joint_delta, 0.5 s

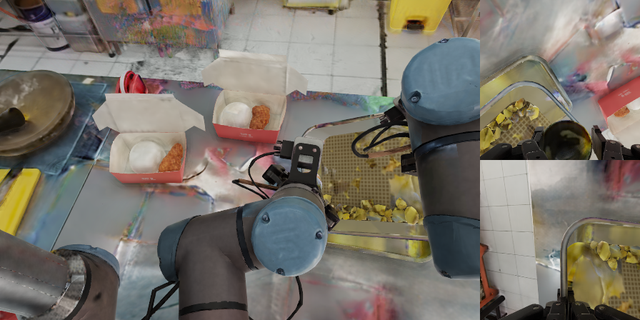R joints 99 -107 122 -119 -114 6, 400 -214 271, 29 -36 -89, 4 93 -37, 4. L joints 17 -98 136 -142 -54 -35, 393 8 179, 63 -3 -78, 43 84 32, 57. Camera 71 5 769, 52 19 -83, 20 -97 -9

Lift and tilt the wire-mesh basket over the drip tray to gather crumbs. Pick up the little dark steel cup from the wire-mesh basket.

R608581386678369665496 L494474516530510217460
